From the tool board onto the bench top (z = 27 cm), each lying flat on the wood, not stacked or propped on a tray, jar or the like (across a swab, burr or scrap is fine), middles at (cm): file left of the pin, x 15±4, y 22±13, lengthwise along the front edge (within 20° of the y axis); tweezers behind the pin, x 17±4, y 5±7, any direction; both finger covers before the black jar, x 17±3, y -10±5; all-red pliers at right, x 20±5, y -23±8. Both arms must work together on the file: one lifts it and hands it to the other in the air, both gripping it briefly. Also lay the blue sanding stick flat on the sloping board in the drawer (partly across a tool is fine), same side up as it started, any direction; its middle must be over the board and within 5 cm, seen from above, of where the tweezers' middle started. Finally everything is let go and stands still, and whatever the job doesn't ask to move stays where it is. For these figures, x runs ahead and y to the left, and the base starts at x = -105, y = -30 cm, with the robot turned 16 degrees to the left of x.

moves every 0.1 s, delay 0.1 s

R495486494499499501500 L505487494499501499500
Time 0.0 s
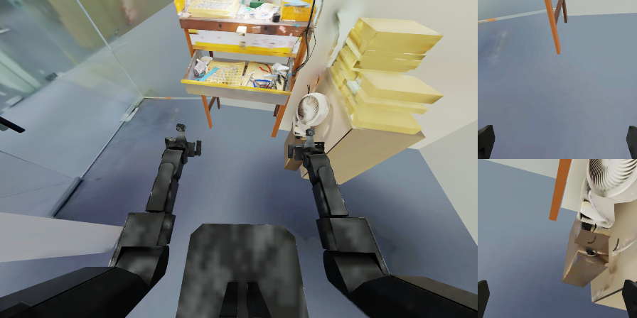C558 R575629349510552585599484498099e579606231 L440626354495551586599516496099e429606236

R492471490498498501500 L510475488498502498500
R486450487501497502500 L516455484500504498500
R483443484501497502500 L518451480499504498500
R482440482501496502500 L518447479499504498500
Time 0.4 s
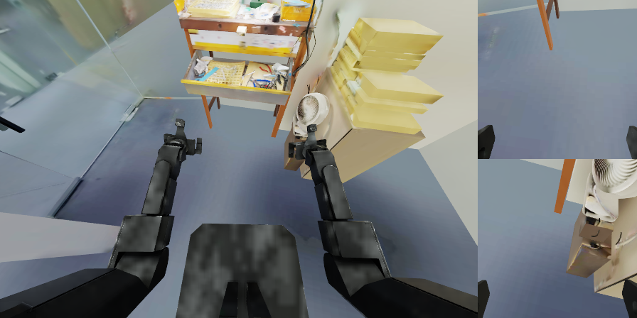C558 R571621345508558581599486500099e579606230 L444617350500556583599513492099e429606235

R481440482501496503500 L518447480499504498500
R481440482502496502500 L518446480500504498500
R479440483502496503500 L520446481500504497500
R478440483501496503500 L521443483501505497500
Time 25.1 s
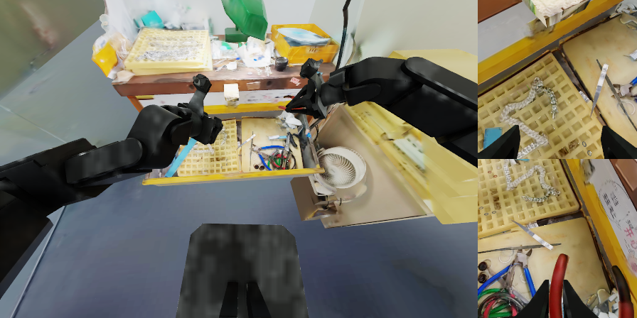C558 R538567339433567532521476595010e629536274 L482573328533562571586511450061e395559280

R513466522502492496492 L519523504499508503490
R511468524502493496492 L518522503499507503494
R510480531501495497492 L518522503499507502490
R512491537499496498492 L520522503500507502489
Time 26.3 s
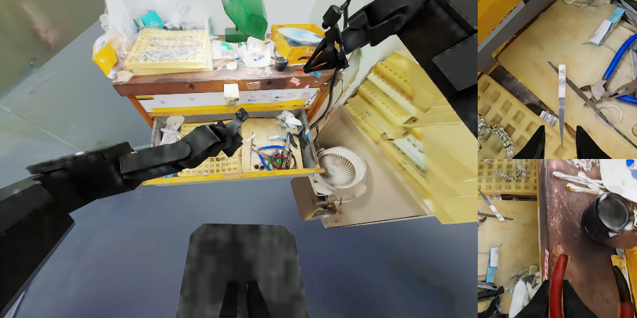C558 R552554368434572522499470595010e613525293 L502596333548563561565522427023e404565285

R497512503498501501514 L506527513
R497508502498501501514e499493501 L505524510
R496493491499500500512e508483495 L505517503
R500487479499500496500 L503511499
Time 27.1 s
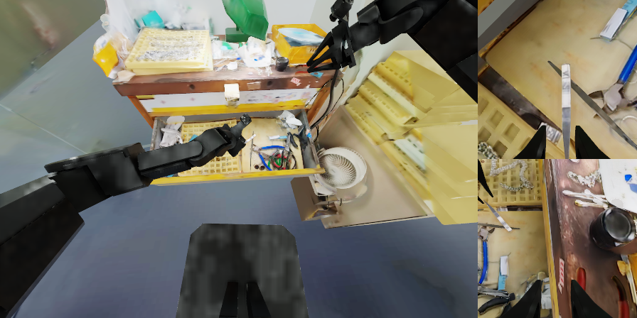C558 R551549360432570523503471596022e620521287 L504604338548563561564522427021e408567286

R496505482499498498500 L503504498
R498504487 L501503499
R498505488
R498506488
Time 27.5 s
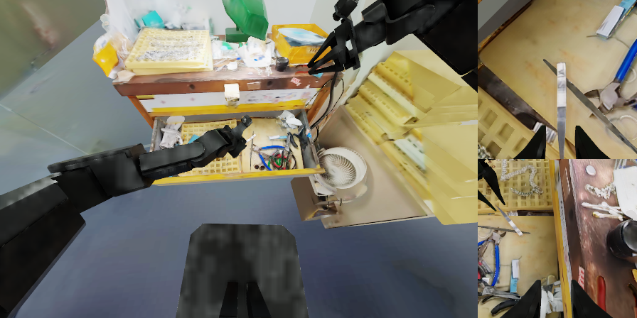C558 R550548354432570523502471596022e623521284 L505605338548564561564522426021e409568286

R498506489
R499507490
R500507491
R499507490
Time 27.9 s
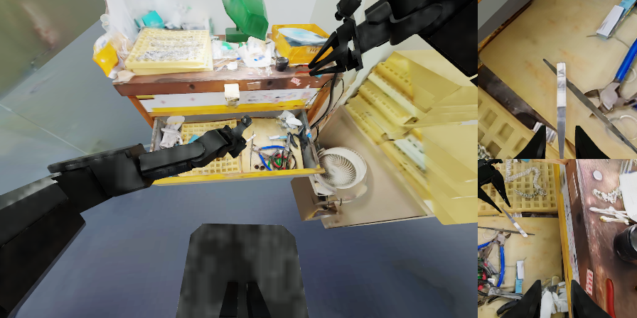C558 R549547351432570523501470595022e625520282 L505605338548564560564522426021e409568286

R499508493
R499508495
R500509498
R500509498
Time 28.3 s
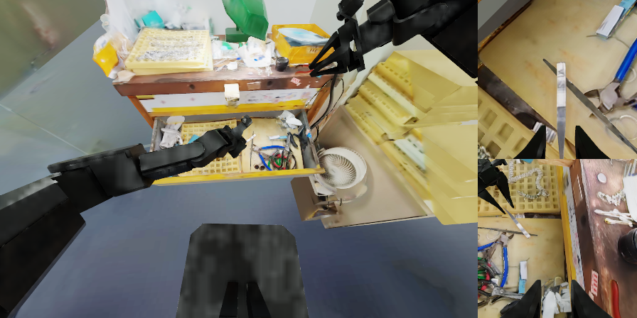C558 R549547349432570523501470595022e626520281 L505605338548564560564522426021e409568286

R501508498
R501508498
R500506499
R500503499
hold
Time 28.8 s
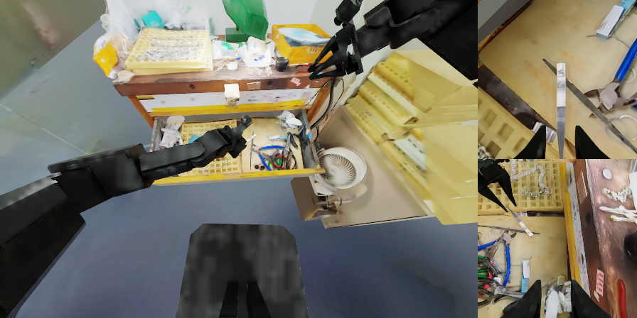C558 R549548348433571522501471596022e626520281 L505605338548564560564522426021e409568286

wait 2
L504508505
L506515508
L506519509
L502513506
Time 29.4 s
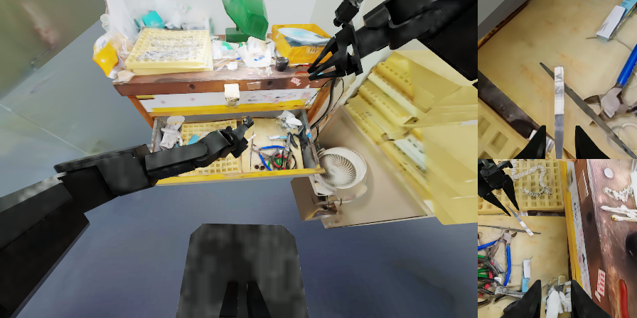C558 R549549348433571521501472596022e626520281 L507609339549563560564521426021e411569287

L500510506
L501508505
L501509504
L501508503
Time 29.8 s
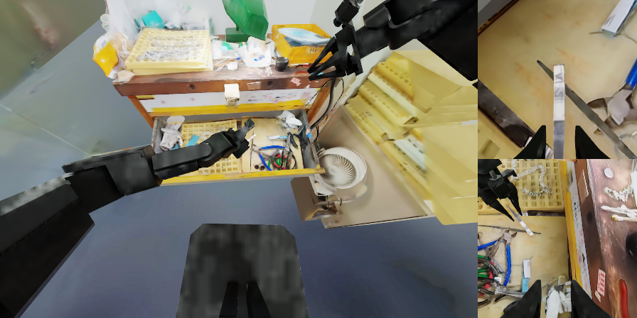C558 R549549348433571521501472596022e626520281 L508613341548563560564522426021e413570287

L500507504
L501507504
L501505503
L500505502
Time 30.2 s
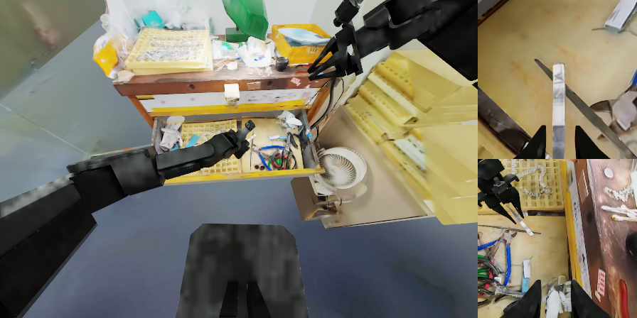C558 R549549348433571521501472596022e626520281 L509615343548563560564522426021e415571288

L500504502
L500503501
hold
hold
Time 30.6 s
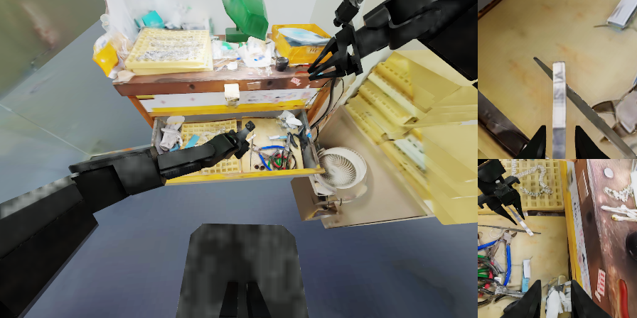C558 R549549348433571521501472596022e626520281 L509616343548563561564522426021e415571288

hold
L500501500500501501485
L500500500500501501485
L498500502501499501494
L497499503
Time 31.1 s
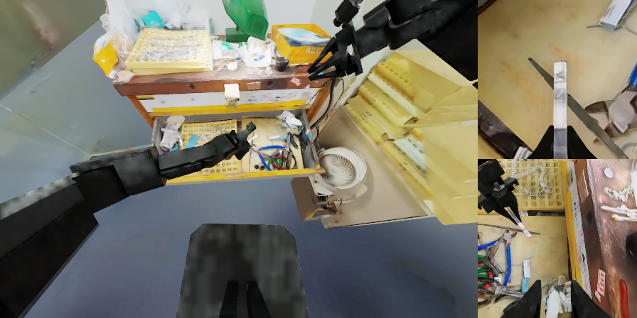C558 R549549348433571521501472596022e626520281 L510617343549564560563521425010e415571288

L497499502
L497499502
L498494501
L498489499
L498476495
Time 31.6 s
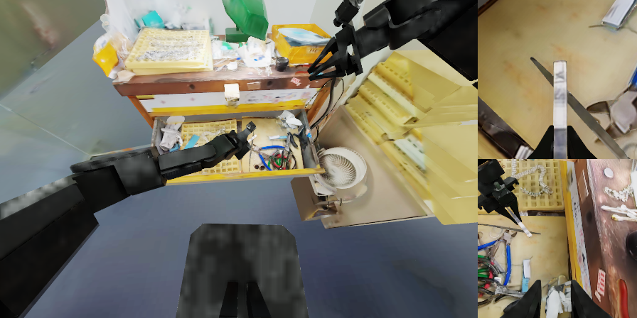C558 R549549348433571521501472596022e626520281 L509617343548564560564522426010e415571288

L499464492
L499452489503502497500
L493449489503501497500
L493464494503501498500
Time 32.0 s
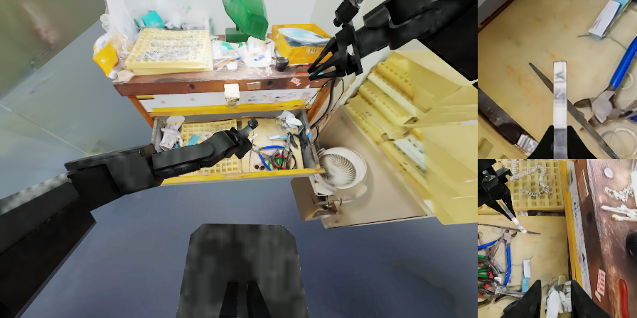C558 R549549348433571521501472596022e626520281 L509608338547566559563521426010e414569289

L498478499503501498500
L498489501
L498490501
L499489501
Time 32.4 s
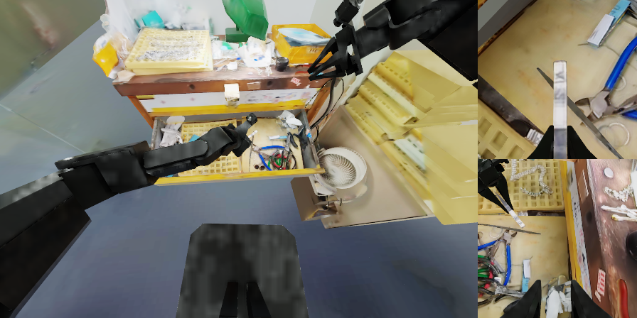C558 R549549348433571521501472596022e626520281 L508603337547565559563522426010e411567288

L498490501
L497492502
L497495502
L498497501
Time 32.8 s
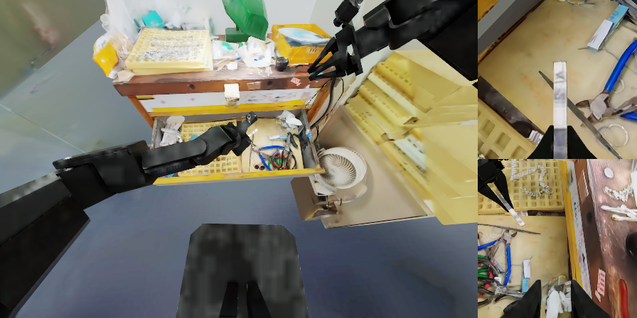C558 R549549348433571521501472596022e626520281 L508601337548564560563522426010e411567288

L500498500
hold
hold
hold
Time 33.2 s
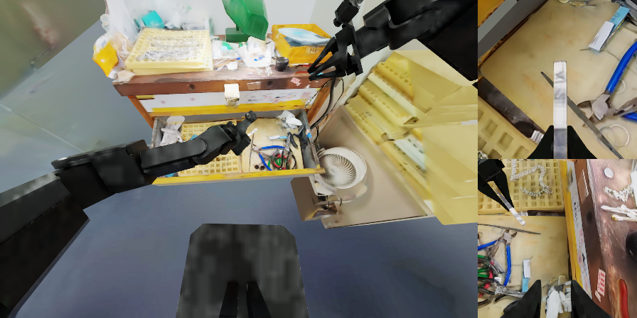C558 R549549348433571521501472596022e626520281 L508601337548564560563522426010e410566288

hold
R497503498499504500500 L492489493500502501500
R494506495497509500500 L484478486500504501500
R494507491497506499500 L485477488501503500500
R493507489497505499500 L486477488500503500500
R492506492497508500500 L488476484499505500500
